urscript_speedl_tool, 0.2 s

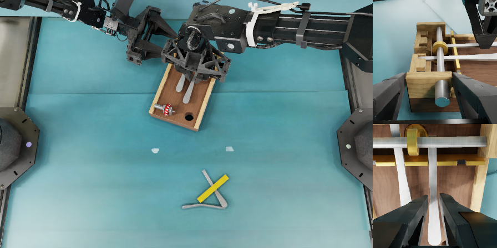R 17 633 308, -2 100 -3, 94 1 -35, 7. L -37 633 401, 94 13 -32, -32 0 -95, 45. Camera 685, 0 96 28, 100 0 0

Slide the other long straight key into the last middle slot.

speedl(in_tool([0.024, -0.001, 0.000, 0.00, 0.00, 0.00]), a=5) # right
rq_move(255) # right
speedl(in_tool([0.000, 0.000, 0.000, 0.00, 0.00, 0.00]), a=5) # left
rq_move(255) # left
